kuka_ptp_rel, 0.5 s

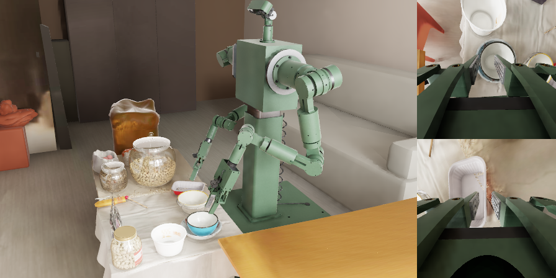R joints 70 -105 64 92 -27 -52 -121, 342 -237 59, 46 13 -88, -44 -83 -35, 25. L joints -75 -92 128 -125 14 90 -38, 428 270 164, 35 -17 -92, 7 -98 21, 31. Torso joints 25. Base. Camera 909 1573 976, -32 -88 -34, -94 34 0

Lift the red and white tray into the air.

R: PTP_REL {A1 4.69, A2 -0.47, A3 1.64, A4 -8.66, A5 0.25, A6 4.06, A7 2.01}
R: GRIP(0.0)
L: GRIP(31.8)
